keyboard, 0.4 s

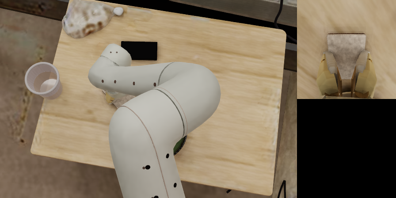R -99 1221 358, -1 100 0, 76 0 64, 64. Camera 1233, 0 96 27, 100 0 0

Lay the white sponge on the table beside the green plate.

> d5 r44 s3 x19
